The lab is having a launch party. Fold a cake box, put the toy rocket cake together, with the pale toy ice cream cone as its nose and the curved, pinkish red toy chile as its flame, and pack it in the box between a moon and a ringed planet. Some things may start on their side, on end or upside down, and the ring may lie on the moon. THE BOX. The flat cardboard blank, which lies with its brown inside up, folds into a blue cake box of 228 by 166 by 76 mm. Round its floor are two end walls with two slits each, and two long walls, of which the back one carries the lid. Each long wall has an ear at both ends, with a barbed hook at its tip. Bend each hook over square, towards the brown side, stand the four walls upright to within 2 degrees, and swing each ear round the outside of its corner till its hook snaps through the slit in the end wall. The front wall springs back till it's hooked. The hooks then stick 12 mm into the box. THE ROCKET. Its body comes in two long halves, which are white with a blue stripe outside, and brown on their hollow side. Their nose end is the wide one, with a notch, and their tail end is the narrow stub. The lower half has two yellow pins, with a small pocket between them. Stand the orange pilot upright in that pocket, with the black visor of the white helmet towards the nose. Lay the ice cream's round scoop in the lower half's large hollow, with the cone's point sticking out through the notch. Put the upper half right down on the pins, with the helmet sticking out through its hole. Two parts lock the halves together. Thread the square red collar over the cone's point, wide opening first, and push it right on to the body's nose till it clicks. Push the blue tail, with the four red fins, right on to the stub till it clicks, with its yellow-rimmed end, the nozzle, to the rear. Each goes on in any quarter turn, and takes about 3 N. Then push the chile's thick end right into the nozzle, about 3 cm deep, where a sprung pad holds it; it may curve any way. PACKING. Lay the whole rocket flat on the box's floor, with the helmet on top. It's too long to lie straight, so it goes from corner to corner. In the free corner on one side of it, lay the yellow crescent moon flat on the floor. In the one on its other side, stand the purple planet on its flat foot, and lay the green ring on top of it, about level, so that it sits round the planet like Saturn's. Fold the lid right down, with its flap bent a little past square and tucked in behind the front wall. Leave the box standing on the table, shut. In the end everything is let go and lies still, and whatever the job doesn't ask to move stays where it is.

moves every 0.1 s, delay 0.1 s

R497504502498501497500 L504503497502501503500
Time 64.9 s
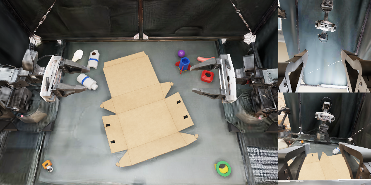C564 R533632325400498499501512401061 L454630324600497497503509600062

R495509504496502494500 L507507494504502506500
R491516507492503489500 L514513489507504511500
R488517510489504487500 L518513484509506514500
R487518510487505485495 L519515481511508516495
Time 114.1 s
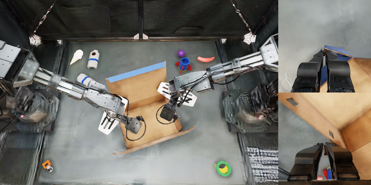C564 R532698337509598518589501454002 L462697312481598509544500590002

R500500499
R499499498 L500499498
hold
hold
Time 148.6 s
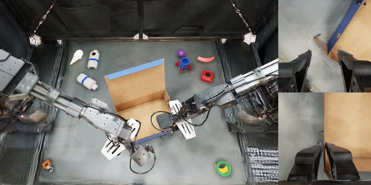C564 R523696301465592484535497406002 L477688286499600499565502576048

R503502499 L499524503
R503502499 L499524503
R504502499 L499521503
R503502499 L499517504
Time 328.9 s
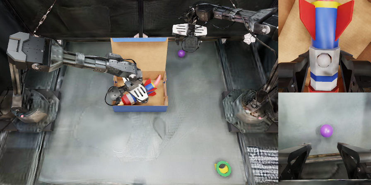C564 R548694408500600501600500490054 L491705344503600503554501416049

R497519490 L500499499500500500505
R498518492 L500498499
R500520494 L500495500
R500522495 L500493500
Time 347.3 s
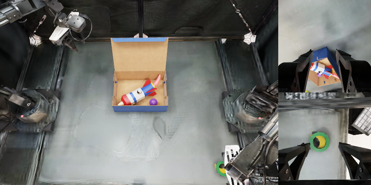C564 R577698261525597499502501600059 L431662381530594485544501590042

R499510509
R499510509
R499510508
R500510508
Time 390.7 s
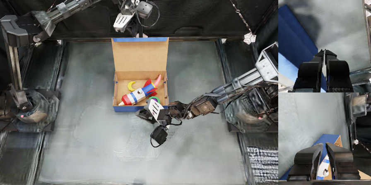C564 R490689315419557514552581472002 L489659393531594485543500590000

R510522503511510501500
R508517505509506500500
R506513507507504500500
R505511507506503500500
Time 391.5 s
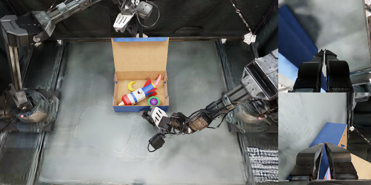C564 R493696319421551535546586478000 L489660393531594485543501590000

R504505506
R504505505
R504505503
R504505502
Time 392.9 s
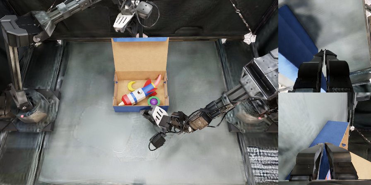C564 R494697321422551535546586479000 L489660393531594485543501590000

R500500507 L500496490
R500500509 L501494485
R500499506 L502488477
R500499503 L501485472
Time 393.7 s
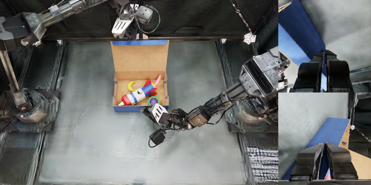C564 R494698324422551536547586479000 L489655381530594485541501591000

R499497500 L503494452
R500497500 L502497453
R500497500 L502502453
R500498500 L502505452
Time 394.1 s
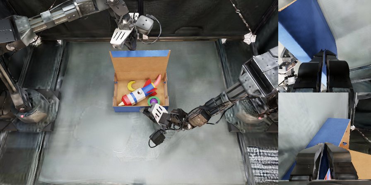C564 R494698323422551535547586479000 L489653367531594485541501591000

R500498500 L502510454
R499497501 L502514455
L502518457
L502521458
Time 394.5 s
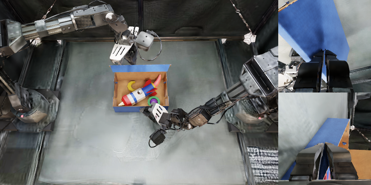C564 R494697323422551535546586479000 L489657353531594485541501591000

L501525460
L501528461
L501531464
L501534466
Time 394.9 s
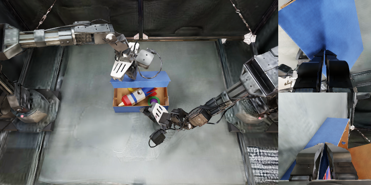C564 R494697323421551535546586479000 L489665342531594485541500591000

L501535472
L501535476
L500527482
L500524486
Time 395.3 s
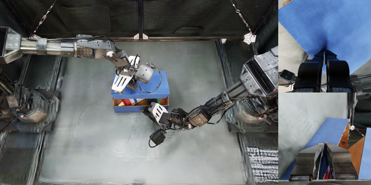C564 R494697323421551535546586479000 L490674335533593486542499591000

L499524488
L499526488
L499526489499501503500
L499520491
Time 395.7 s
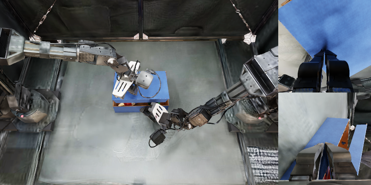C564 R494697323421551535547586479000 L490679333533593485542499591000

L498519492
L498518492
L498518493
L498518493
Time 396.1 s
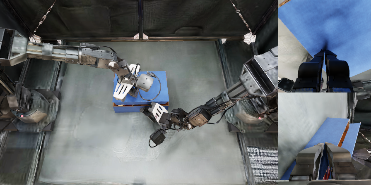C564 R494697323421551535547586479000 L490682333533593485541500591000

L498518493
L498517493
L498515493
L498512494
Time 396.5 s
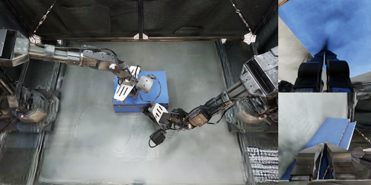C564 R494697323421551535547586479000 L490685332533593485541500591000

L497511494
L498510494
L497510494500502502500
L497511494500502502500
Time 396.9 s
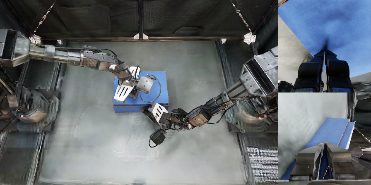C564 R494697323421551535547586479000 L490686332533593485541500591000

L497508495
L498505497
hold
hold
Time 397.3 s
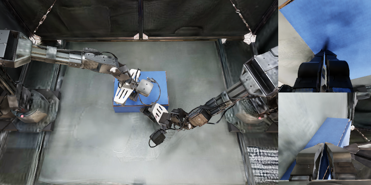C564 R494697324421551535547586479000 L490688331531594485542501591000

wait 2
L499502500
L500502500
L499505501
L498506502500500501500
L497506502501501502500
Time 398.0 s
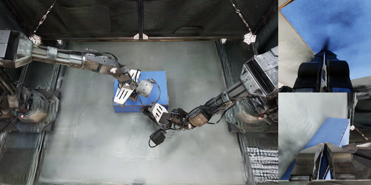C564 R494697324422551535547586479000 L490689330531594485543501591000

L496506502
L496507503
L496506503501500503500
L496506502
L497506502
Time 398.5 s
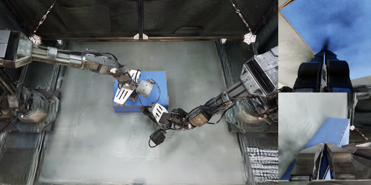C564 R494697324422551535547586479000 L490689330531594485543500590000

L496506502
L496506502
L496506503
L496506503
L496506503
L497505503
L496506503
L497505503
L496506503
L497505503
L496506503
L496506502
L496506502
L497506502
R500501497 L497503502
R500500494 L498501502500500501500
R502500489501499500514 L499494501
R502499483500499500505 L499489500
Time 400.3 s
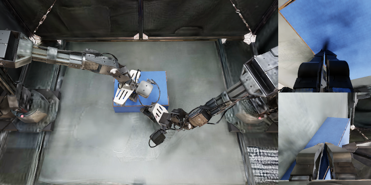C564 R494697324422551536547586479002 L489689330531594485544500590000

R515494482500499500507 L494480501500499500514
R527488483 L491472502500499498507
R525487485500497501505 L494470503500499497500
R529487487500497501513 L484474504500499497505
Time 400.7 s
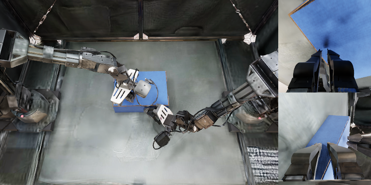C564 R501695321423551537546586478010 L486684329528595484545502589005

R534486490500497500513 L473476505501498498508
R538485490500497500507 L467476506501498497505
R526490490 L478481506500498497500
R526491491500498500513 L476482506500498498512
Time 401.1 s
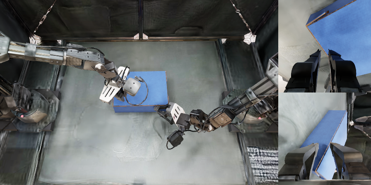C564 R511690321422551537546586478023 L477679329528595484546501589013

R531490492500498500513 L470481507500497498511
R536488491500497500507 L465478508500498498506
R525492491500497500500 L476485508
R516496492501497499500 L477486507500498498511
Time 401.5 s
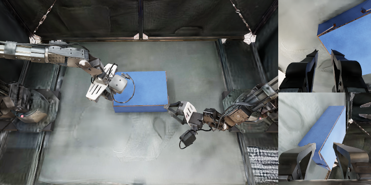C564 R521686321422551537545586478035 L466675329529595484546501589023

R511499493501497499500 L475486506500498499511
R509499493501497499500 L475485506500498498506
R508499492501497500500 L478487506
R506499492500497500500 L483489506
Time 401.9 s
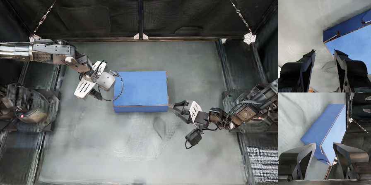C564 R525685321422551537546586478035 L458671329529594484546501589034

R504501492500497499500 L486491506500498499506
R502501492500497499500 L489492506501498499506
R501502491501497499500 L491494506
R501503491501497499500 L493494506
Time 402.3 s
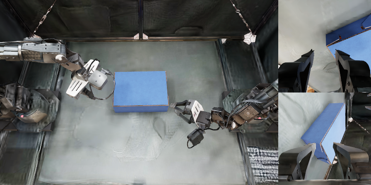C564 R526684321423551537545586477035 L452669329529594484546500589039

R501503492501497499500 L493495506
R500503492501496499500 L493495506
R500502494501497500500 L493495506
R500503497 L496496506
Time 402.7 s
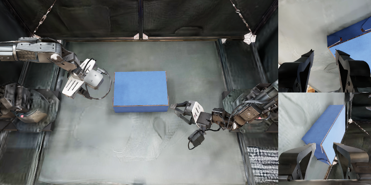C564 R526684320422551536546586478035 L450668329530594485546500589039

R501502498 L499497506
L501498506
L501497506
L501497506
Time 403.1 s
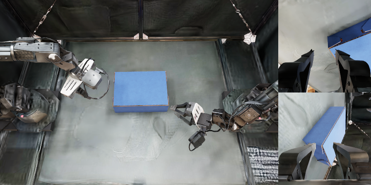C564 R526685319421551535546586480035 L449668329530594485546500589039

L501498505
L501498504
L502497503
L501498502
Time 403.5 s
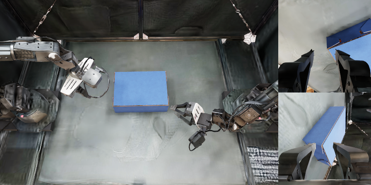C564 R526685319421551535546586479035 L449668330530594485545500590039

L501498501
L501498500
L502498500
L502498500
hold
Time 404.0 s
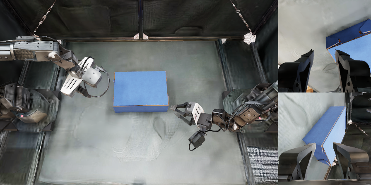C564 R526685319421551536546586479035 L449667330530594485544500590039

hold
hold
hold
hold
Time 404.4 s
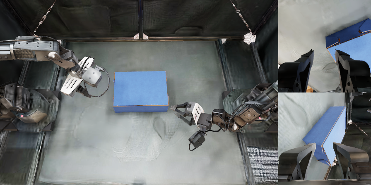C564 R526685319421551535546586479035 L449667330530594485544500590039

hold
hold
hold
hold
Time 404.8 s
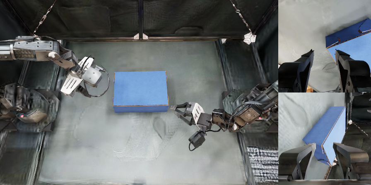C564 R526685319421551535546586479035 L449667330530594485544500590039

hold
hold
hold
hold
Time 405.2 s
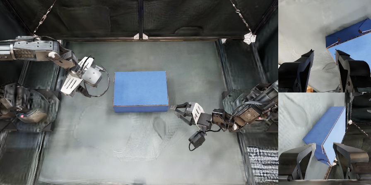C564 R526685319421551535546586479035 L449667330530594485544500590039

done
